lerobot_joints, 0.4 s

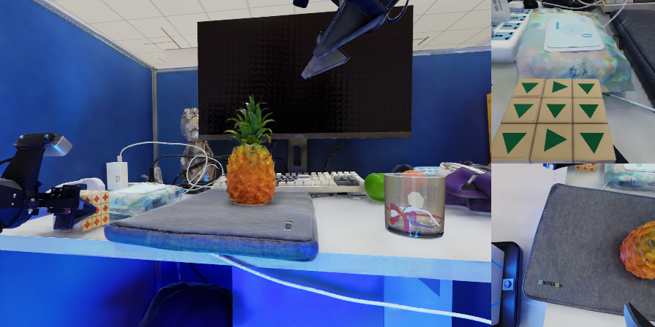R joints 15 99 101 -75 -40 -67, 331 -105 249, 3 68 -73, 100 -5 -1, 87. L joints 2 118 18 86 16 5, 387 276 37, 94 -23 -27, -23 -97 1, 58. Camera -40 -9 123, 100 1 -4, 1 -100 -1
{"right_j1.pos": 15.0, "right_j2.pos": 98.8, "right_j3.pos": 101.0, "right_j4.pos": -75.2, "right_j5.pos": -40.1, "right_j6.pos": -67.0, "right_grip.pos": 99, "left_j1.pos": 2.0, "left_j2.pos": 117.5, "left_j3.pos": 17.5, "left_j4.pos": 85.8, "left_j5.pos": 15.9, "left_j6.pos": 4.9, "left_grip.pos": 66}

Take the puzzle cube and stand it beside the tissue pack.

{"right_j1.pos": 15.0, "right_j2.pos": 98.7, "right_j3.pos": 101.0, "right_j4.pos": -75.2, "right_j5.pos": -40.1, "right_j6.pos": -67.0, "right_grip.pos": 100, "left_j1.pos": 2.2, "left_j2.pos": 118.9, "left_j3.pos": 17.2, "left_j4.pos": 87.5, "left_j5.pos": 15.1, "left_j6.pos": 4.4, "left_grip.pos": 45}
